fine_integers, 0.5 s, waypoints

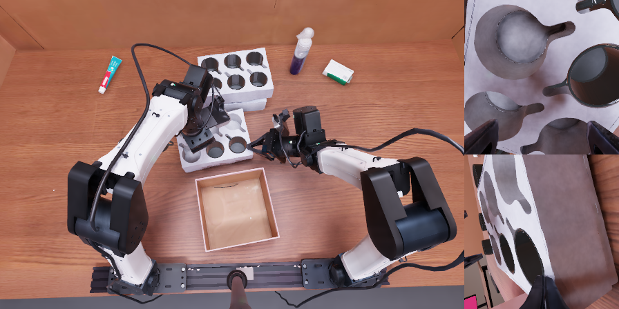R 343 -33 67, 21 83 -52, -10 -51 -85, 0. L 365 120 101, 10 -2 -99, -87 -49 -8, 62. Camera 64 30 795, 33 -1 -94, -2 -100 0
34275,-3344,6747,-21102,2253,-1623,0,36458,12039,10095,-26772,15734,-1526,6171

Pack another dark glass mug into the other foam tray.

33581,-3607,5583,-21390,2674,-1284,0,40911,17845,10948,-30957,4837,-1837,7416
